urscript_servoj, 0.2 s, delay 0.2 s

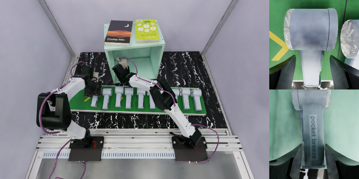R joints 47 145 117 -14 32 22, 487 104 46, 82 10 -56, 14 -99 3, 38. L joints -3 91 55 -37 0 1, 300 295 60, 31 -1 -95, -5 -100 0, 58. Camera -117 8 853, 51 1 -86, 1 -100 -1
servoj([0.8188, 2.5365, 2.0466, -0.2357, 0.5639, 0.3823]) # right
rq_move(145) # right
servoj([-0.0534, 1.5812, 0.9663, -0.6409, -0.0006, 0.0096]) # left
rq_move(85) # left

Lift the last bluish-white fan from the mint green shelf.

servoj([0.8391, 2.4920, 1.9786, -0.2278, 0.5904, 0.4168]) # right
rq_move(255) # right
servoj([-0.0480, 1.5557, 1.0281, -0.7947, 0.0303, 0.0009]) # left
rq_move(82) # left
